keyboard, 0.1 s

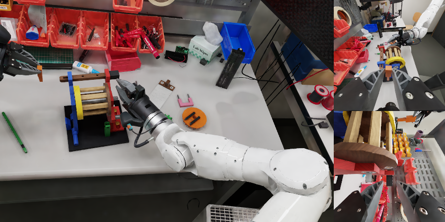R -19 680 596, -69 0 73, 0 -100 0, 30. L -244 595 540, 78 60 19, 19 7 -98, 14. Camera 858, 15 79 60, 98 -18 0

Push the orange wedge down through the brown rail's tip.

L> d6 r1 w8 k1 q1 l1 x14
